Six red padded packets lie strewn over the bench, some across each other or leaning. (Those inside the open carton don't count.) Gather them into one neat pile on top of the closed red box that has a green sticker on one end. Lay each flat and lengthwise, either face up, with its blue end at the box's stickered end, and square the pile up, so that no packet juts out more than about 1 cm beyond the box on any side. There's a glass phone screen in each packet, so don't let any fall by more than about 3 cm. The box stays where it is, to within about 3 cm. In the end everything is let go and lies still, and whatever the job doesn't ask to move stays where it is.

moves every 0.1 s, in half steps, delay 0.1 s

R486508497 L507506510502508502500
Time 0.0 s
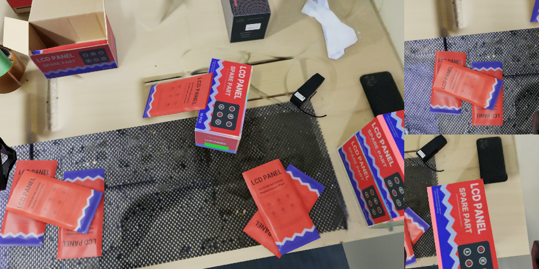C568 R599607299499587549600498506098 L422614287495588547600501508098

R470518494502496498500 L515514519504518502500
R439534486504492498500 L533528544510540507500
R417542477508492497500 L550538561515560509500
R404548470510494499500 L569550575519578509500
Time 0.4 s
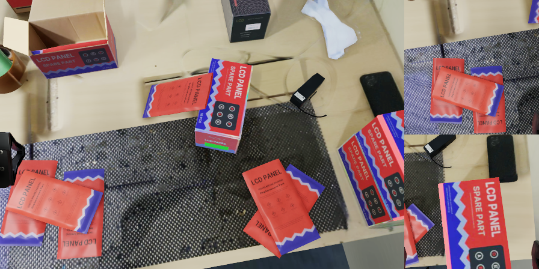C568 R592612298496587549599497513098 L424618292498587549600503499098

R406554470510498499500 L577556579522588507500
R408558472508500499500 L583560581522594505500
R409560474508502497500 L587564584522598501500
R405564474510504497500 L591562584524600498500
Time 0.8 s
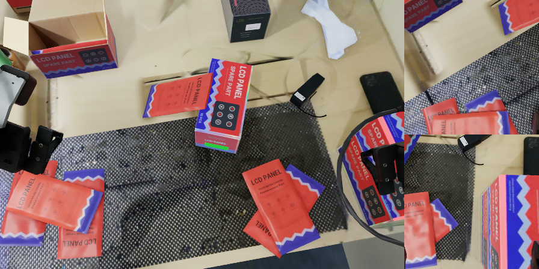C568 R572622293492585552597495524098 L434628307516581556592510461098

R403566476512504497500 L595560582526602494500
R403576478512504499500 L597558580527604490500
R405586484510504501500 L599554581529604486500
R417610489504502500500 L597538588533602480500
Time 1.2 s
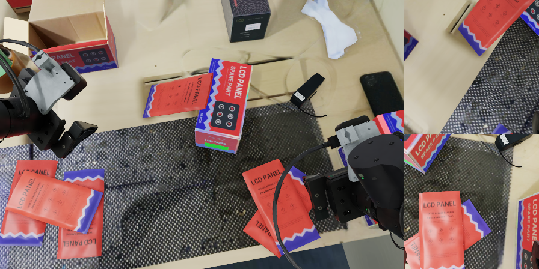C568 R552635288488582555595493532098 L446643320544577547564509424098

R426622491502500500500 L594522594538598476500
R454630497500498502500 L589518584536590474500
R474632502496496502500 L585520578534582474500
R498616504492496501500 L576518567532570476500
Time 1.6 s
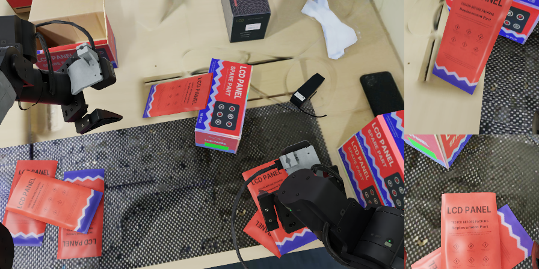C568 R539656288483581556594495534098 L458654334568569525526508404098

R506600504490494501500 L568518562529562478500
R510570503492492501500 L561522552527550482500
R508552501494492500500 L557530548525540486500
R502528498496494500500 L552538531518526493500
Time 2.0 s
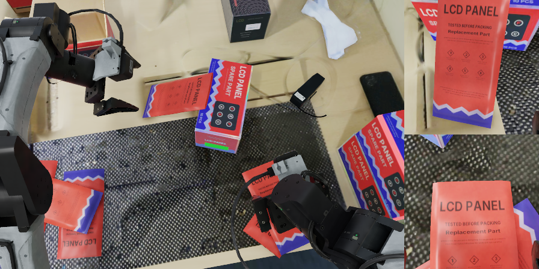C568 R539671289481582553593499536098 L468662342578563506499511401098

R502514498 L551546523512514499500
R500506500 L541534515508508501500
R500504502 L530532506
R502504502 L516528501
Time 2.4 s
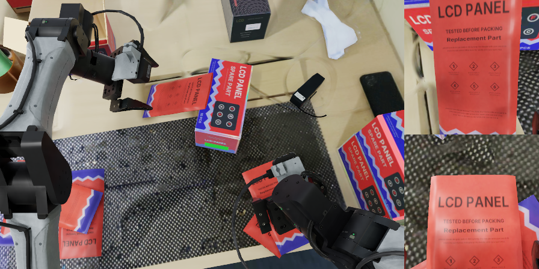C568 R539673289480583552593499537098 L475667346578563503490518402098

R502504502 L506526500494500500500
R502504502 L504518500
R502504502 L506514500
R502504502 L506508504
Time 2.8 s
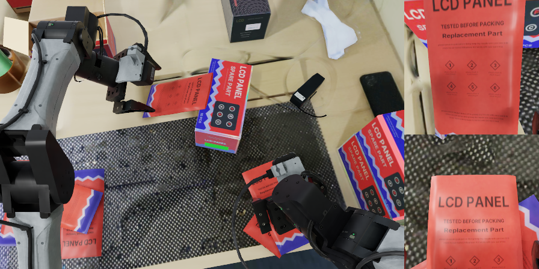C568 R539673289480583552593499537098 L475670345577564502490516402098

R502504502 L506504502
L506504502
L508504503
L508504503
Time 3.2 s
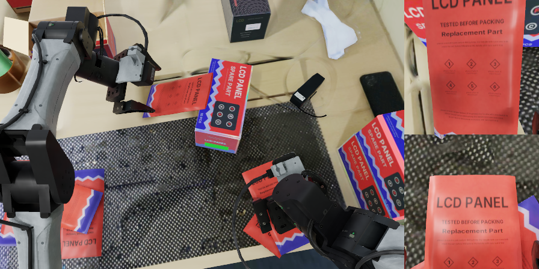C568 R539674289480583552593499538098 L475670345577564502490516402098

L508504503
L506504502
L506504502
L506504502
L508504505
L508504503
L508504503
L506504502
L506504502
L508504503
L508504505
L508504503
L506504502
L506504502
L508504503
L506504502
R502506500 L508510503
R502512502 L510516501
R504518502 L512522497496500496500
R506518502 L512524495496500496500
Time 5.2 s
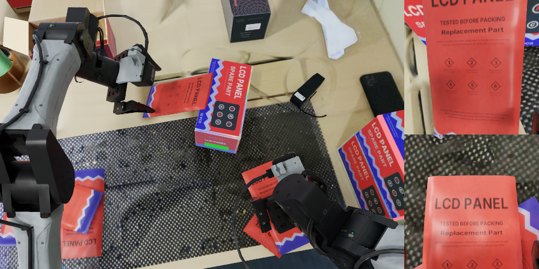C568 R540675289480583552593499538098 L475671345577564502490516402098

R504516502 L512520497
R504516500 L512516497
R502516500 L514512497498502496500
R502516498 L516508497
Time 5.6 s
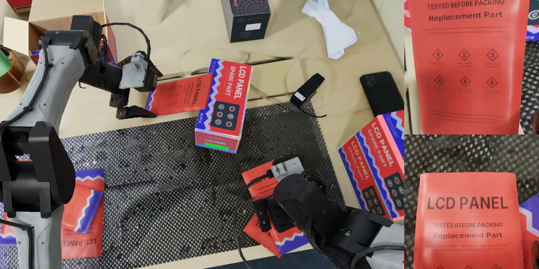C568 R540678290480583552593499537098 L476676345577564501490514401098

R500516498 L518510499
R500514500 L520514501
R498514500 L520516501
R498512500 L520516501
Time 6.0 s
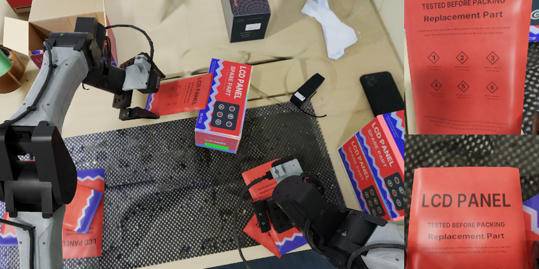C568 R540680290480583552593499538098 L477677345577564501490514402098

R500508500 L520520497494502496500
L518522497494502496500
L516522499
L516518503
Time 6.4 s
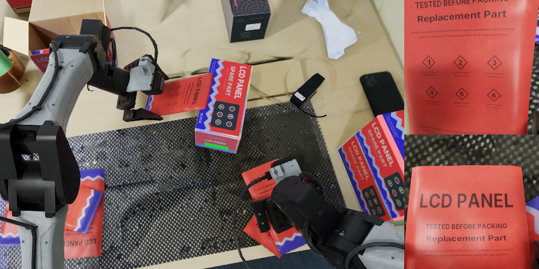C568 R540681290480583552593499538098 L479679344577564500489513401098

L518514503
L518516503
L518520503
L514520501494500496500
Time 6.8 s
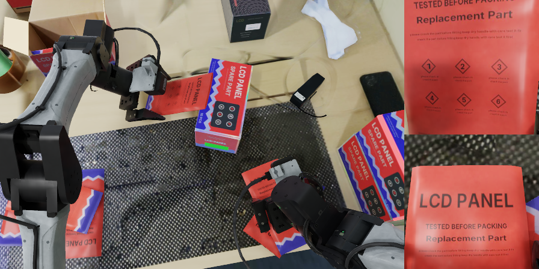C568 R540681290480583552593499538098 L480680345577564500489514402098

L512518501
L510510503
L510502505
L510500505
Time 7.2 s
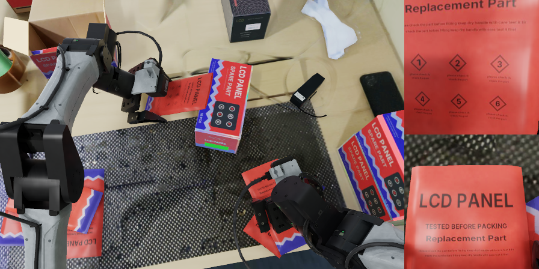C568 R540681290480583552593499538098 L481682344577564499490511401098

L510500505
L510500505
L510500505
L510500505
L510498505
L508496505
L506494504
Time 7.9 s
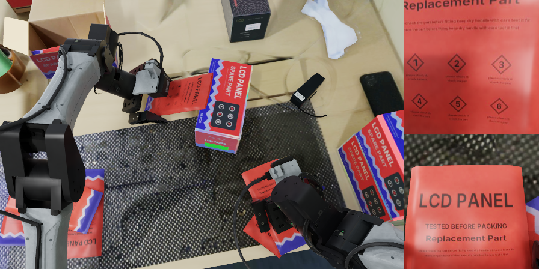C568 R540681290480583552593499538098 L481683344577564498489510401098

L504492504
L504492504
L504494504
L504494504
L504494504
L504494504
L504494504
L504494504
L502496504
hold
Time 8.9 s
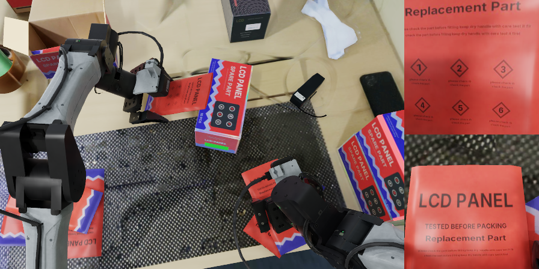C568 R540681290480583552593499538098 L482683345578563499489511401098

hold
hold
hold
L500500500502500500470
L500500500502500500470
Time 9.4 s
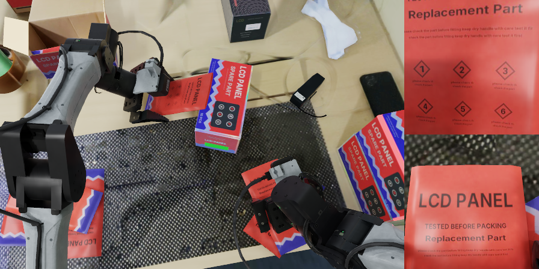C568 R540681290480583552593499538098 L482682345578563499489512401094

L500500498500500500480
L500500496498500502481
L500500496498500502481
L500500496
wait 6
L500484504506500500490
L499468510510502501490
L501426512514500501490
L503382520520498499490
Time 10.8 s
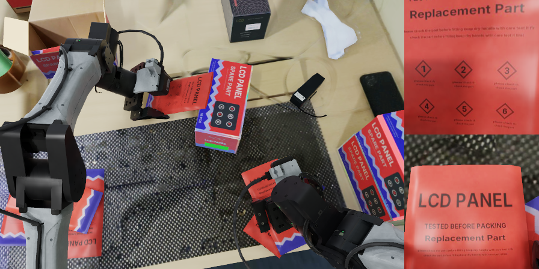C568 R540681290480583552593499538098 L482682346578563500490513401088

L513346509518482507490
L520314503515466515490
L535314486507444522490
L542344475496428528490
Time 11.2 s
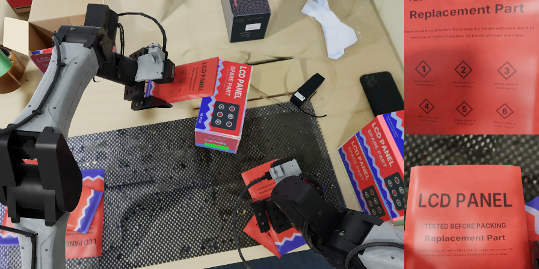C568 R540681290480583552593499538098 L485665347574566510497518402088

L538404462480414531490
L528452466470404532490
L518480473468398530490
L509482479470394528490
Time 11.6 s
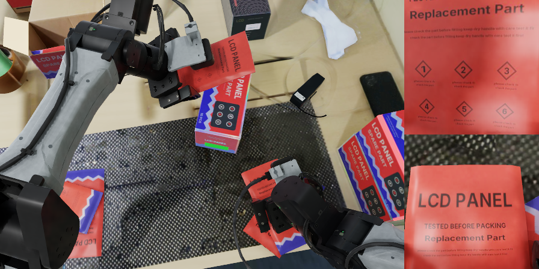C568 R540681290480583552593499538098 L497650341557578528527514405088

L506474476470392526490
L509456487479392521490
L518460503487396511490
L518492501484398507490
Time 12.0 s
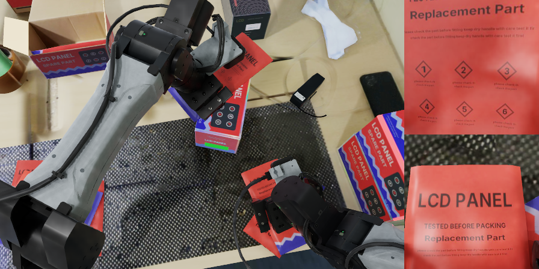C568 R540681290480583552593499538098 L504647333530590531566504425088

L512514501484406503490
L512514505488414499490
L506512506494428498490
L503512508498440496490
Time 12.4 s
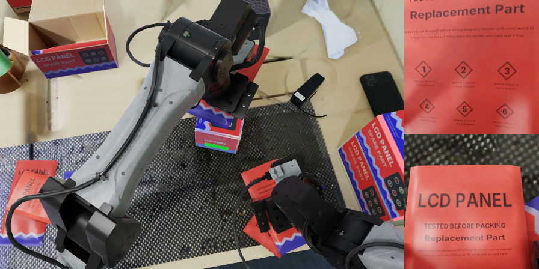C568 R540681290480583552593499538098 L510650330516595528590497457088

L495516508498458500490
L491520509500472504490
L489528511499484508490
L487532511499490512490
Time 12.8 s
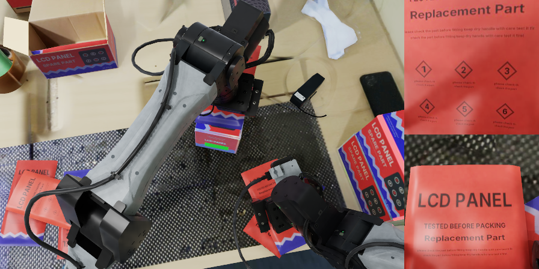C568 R540681290480583552593499538098 L512653329512596527597494475088

L489534509501494512490
L489530509501494512490
L487520509503496510490
L483518509503496510490
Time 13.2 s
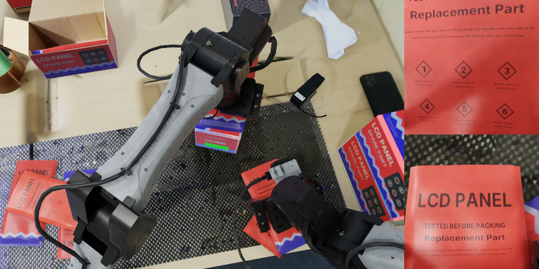C568 R540681290480583552593499538098 L513658329510596525597496477088

L483514509503496510490
L482510507503496510490
L484506507503496508490
L484508507503498508490
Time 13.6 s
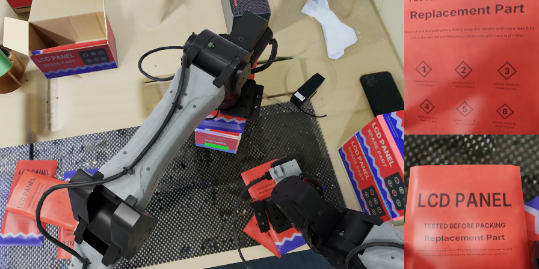C568 R540681290480583552593499538098 L513659329509596525597497478088

L484506507503498508490
L484506507503498508490
L484502507503498508490
L484502507503498508490
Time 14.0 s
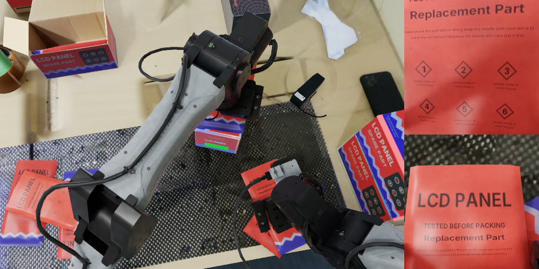C568 R540681290480583552593499538098 L513659329509597525598497478088

L484502507503498508490
L484502507503498508490
L484502507503498508490
L484502507503498508490
L484502507503498508490
L486502507504498506490
L490502505
L492502501
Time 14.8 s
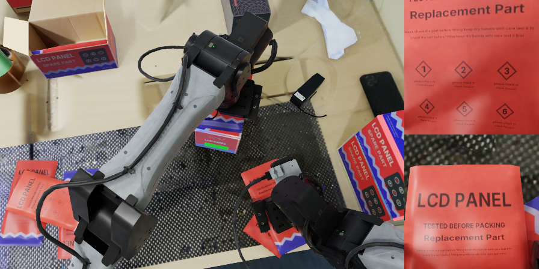C568 R540681290480583552593499538098 L511659330506596526598499479088

L494502502
L494502502
L494500502
L496498502
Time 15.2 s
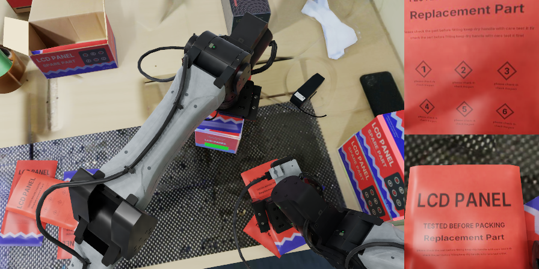C568 R540681290480583552593499538098 L511660330505597526598500479088

L496496504
L496494504
L498494504
L498494504
L496494504
R500500500500500498470 L496500506500500500490
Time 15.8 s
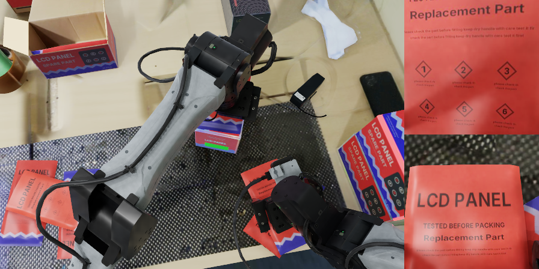C568 R540681290480583552593499538098 L511660330505597525598500479088

R498500500500500498470 L496508506
R496500498500498500479 L496514506498500502490
R496498498500498500480 L496520506
R496500498500498500481 L496518506498500502514
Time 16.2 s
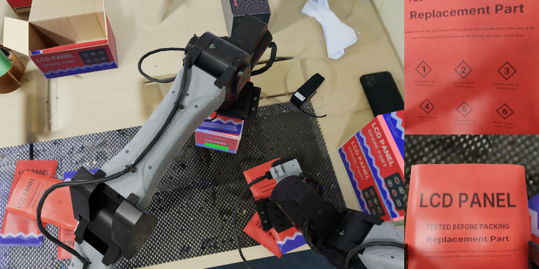C568 R541681291481583553593498537088 L511661330505597525598501479088

R496498498500498500481 L498510504498500502511
R496498498 L498506504500502500509
R496498498 L498506506
R496498498 L498504504
